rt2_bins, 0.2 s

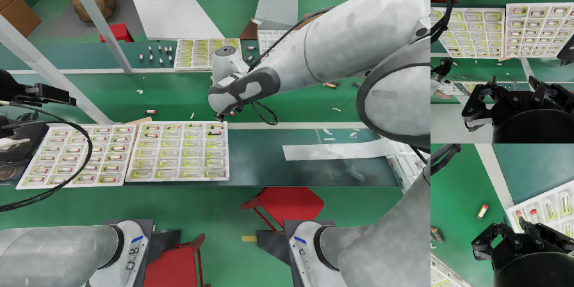R 538 -27 69, 0 0 -100, -91 42 0, 39. L 348 424 393, 46 1 -89, -1 100 1, 88. Camera 63 -2 708, 45 2 -89, 0 -100 -2

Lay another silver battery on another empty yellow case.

0 147 117 126 128 128 98 127 128 128 128 128 128 128 0
